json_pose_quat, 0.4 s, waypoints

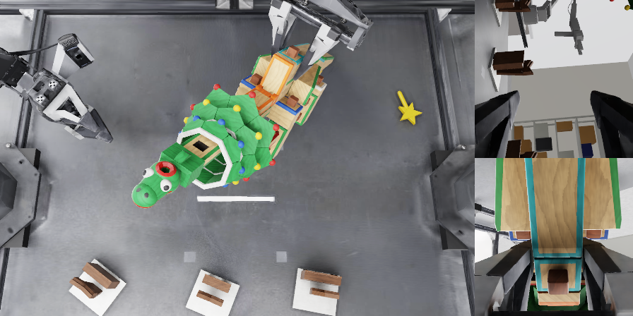R 147 -74 261, -57 37 -73, -57 -82 2, 31. L 95 231 126, -57 -82 6, -1 8 100, 56. Camera -156 -1 806, 29 0 -96, 0 -100 0
{"right": {"position": [0.147, -0.074, 0.261], "rotation": [0.099, -0.887, 0.281, 0.354], "gripper": 0.031}, "left": {"position": [0.095, 0.231, 0.126], "rotation": [0.701, 0.648, -0.224, -0.198], "gripper": 0.056}}

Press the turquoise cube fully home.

{"right": {"position": [0.145, -0.073, 0.268], "rotation": [0.108, -0.885, 0.277, 0.357], "gripper": 0.000}, "left": {"rotation": [0.700, 0.648, -0.223, -0.199], "gripper": 0.057}}
